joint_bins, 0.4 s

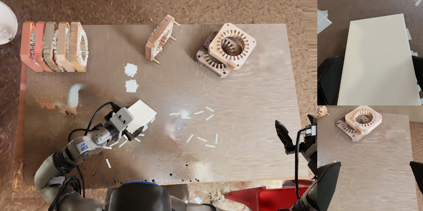R joints 38 -94 -95 12 45 74 64, 232 -367 244, 79 13 -60, 16 -99 -1, 82. L joints -40 54 -22 -34 -74 64 13, 275 39 16, 49 -61 -63, -77 -64 2, 76. Camera 146 -3 860, 20 -5 -98, -1 -100 5

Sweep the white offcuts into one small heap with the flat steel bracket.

128 128 128 128 128 128 128 255 125 136 142 126 110 138 131 191
